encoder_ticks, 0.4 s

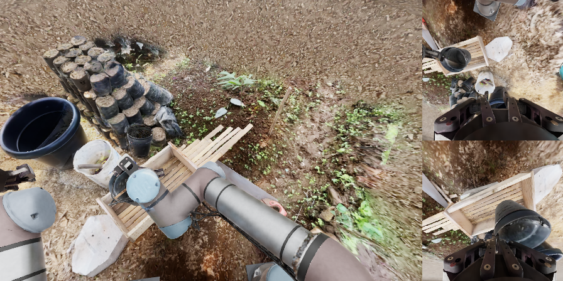R joints 128 -92 117 -146 -99 22, 387 172 354, 51 20 -83, -27 96 6, 3. L joints 103 -122 105 -97 -90 -10, 314 460 538, 41 10 -91, -38 92 -7, 40. Camera 4 -24 1112, 56 -6 -83, -12 -99 0
3509,997,3374,384,921,2294,3,3219,662,3239,941,1028,1934,40

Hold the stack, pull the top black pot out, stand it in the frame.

3506,1022,3410,323,922,2292,0,3219,662,3239,941,1028,1934,40
